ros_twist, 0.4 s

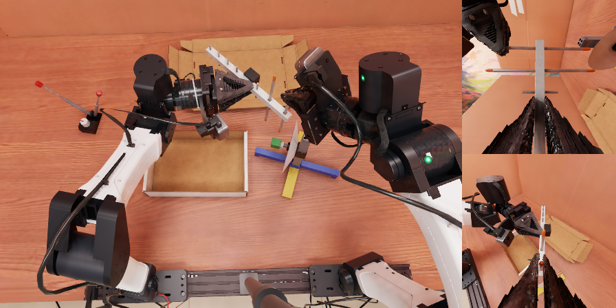R 313 -76 377, 59 62 -52, 72 -70 -1, 4. L 376 -3 307, 11 -99 -1, -2 1 -100, 14. Camera 38 30 885, 33 0 -95, -3 -100 -1

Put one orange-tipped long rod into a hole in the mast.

right_twist: {linear: {x: -0.002, y: 0.002, z: 0.017}, angular: {x: 0.00, y: -0.01, z: 0.00}}
right_gripper: {position: 0.000}
left_twist: {linear: {x: 0.002, y: 0.001, z: 0.000}, angular: {x: 0.00, y: 0.00, z: 0.01}}
left_gripper: {position: 0.000}
